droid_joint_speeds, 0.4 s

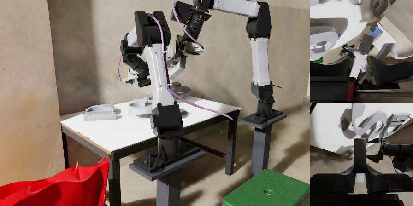R joints 55 99 109 -83 14 -93, 267 -37 255, 35 8 -93, 50 82 26, 24. L joints -23 118 96 -42 51 -68, 354 -26 166, -4 -82 -57, 55 -50 67, 70. Camera -538 835 378, 71 -65 -26, -67 -74 0

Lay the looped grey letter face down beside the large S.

[0.00, 0.00, 0.00, 0.00, 0.00, 0.00, 0.93, -0.06, 0.00, 0.00, 0.00, 0.00, -0.01, 0.19]
